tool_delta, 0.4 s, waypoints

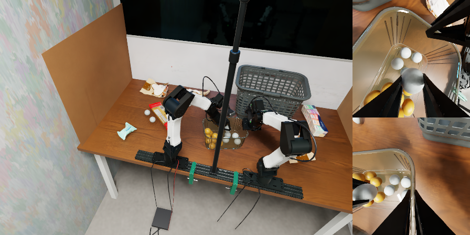R 413 901 899, -13 85 52, 99 13 3, 7. L 307 908 898, 63 77 -4, 37 -34 -86, 33. Camera 1022, 0 68 74, 100 0 0

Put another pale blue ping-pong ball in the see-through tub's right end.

R497501501500498500493 L489501531499498499493
